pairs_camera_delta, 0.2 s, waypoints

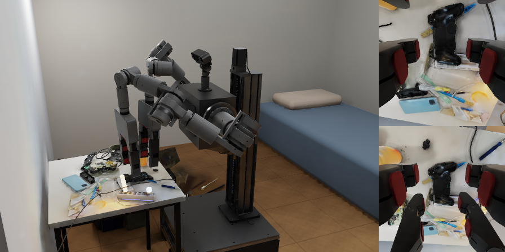R -203 164 1775, -5 96 28, 48 27 -84, 106. L -281 200 1743, 3 90 43, 43 38 -82, 106. Base. Camera 861, 0 -94 -34

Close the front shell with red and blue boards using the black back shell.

R: position x=+1 y=+5 z=+3 rotation rx=+0.1 ry=-0.1 rz=-0.2 | L: position x=+0 y=+1 z=+1
